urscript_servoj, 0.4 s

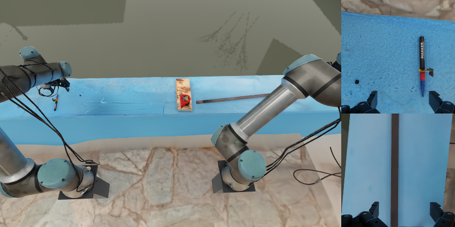R joints 30 -42 53 -101 -90 -155, 516 -1028 124, -1 0 -100, -100 -9 1, 87. L joints 98 -66 106 -130 -90 2, 548 610 53, 0 0 -100, -10 100 0, 87. Camera -179 -41 984, 50 -3 -86, -4 -100 1
servoj([0.5230, -0.7260, 0.9248, -1.7697, -1.5717, -2.7074]) # right
rq_move(2) # right
servoj([1.7133, -1.1499, 1.8530, -2.2725, -1.5718, 0.0418]) # left
rq_move(1) # left

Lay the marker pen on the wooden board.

rq_move(1) # right
servoj([1.7974, -1.1675, 1.8876, -2.2916, -1.5722, 0.1249]) # left
